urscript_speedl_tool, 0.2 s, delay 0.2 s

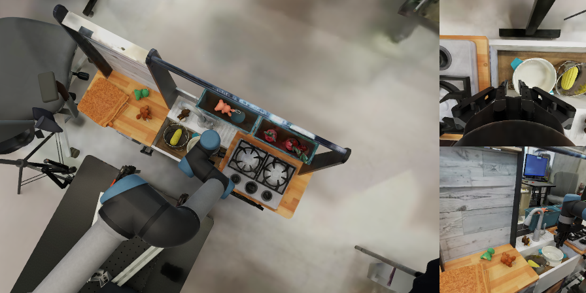R -43 1450 144, -2 100 -8, -90 2 44, 26. Camera 1615, 0 99 12, 100 0 0

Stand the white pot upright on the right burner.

speedl(in_tool([-0.001, -0.001, 0.023, 0.00, 0.00, 0.00]), a=5)
rq_move(176)
